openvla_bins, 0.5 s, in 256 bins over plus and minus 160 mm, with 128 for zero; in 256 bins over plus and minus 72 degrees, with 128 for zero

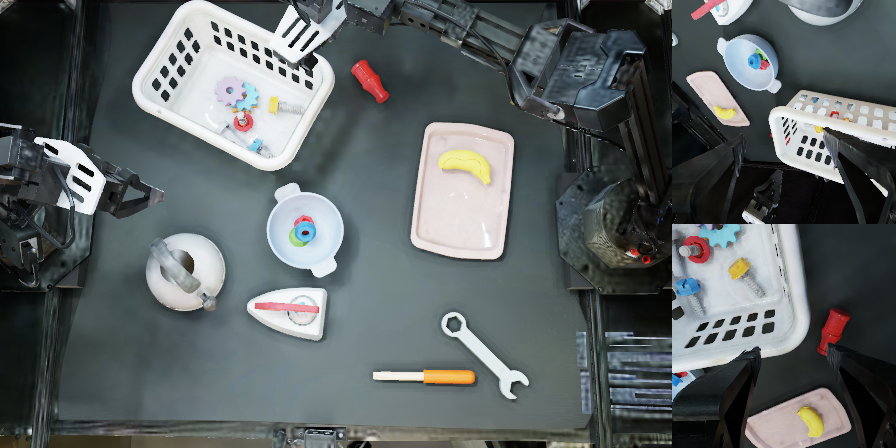R -26 -252 906, -7 17 98, 61 -77 18, 51. L -243 -46 774, 52 18 84, -75 -37 54, 60. Camera 998, -1 -21 -98

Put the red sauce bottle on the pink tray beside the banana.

188 113 171 109 123 154 217 128 128 128 128 128 128 253
